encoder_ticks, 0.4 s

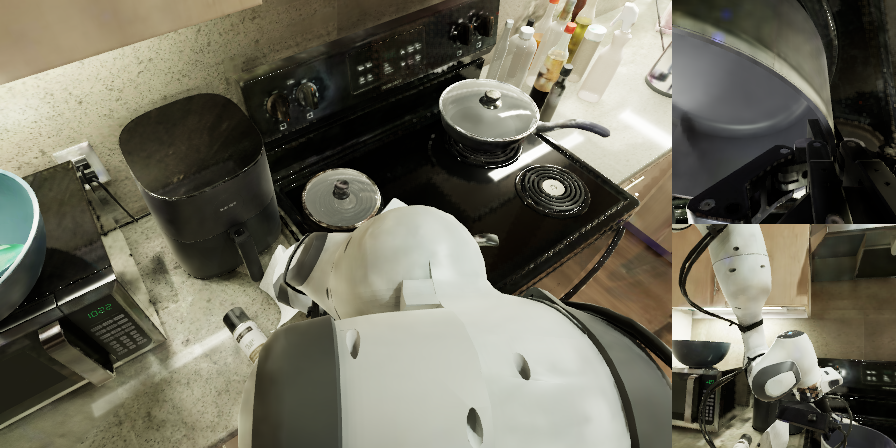R joints -45 8 25 -149 28 189 -34, 506 -234 128, 47 -20 -86, 27 96 -8, 7. Camera 86 18 883, 55 -23 -80, -39 -92 0
1540,2144,2334,353,2363,4202,1661,7

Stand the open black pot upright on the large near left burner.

1523,2161,2341,363,2348,4215,1648,5
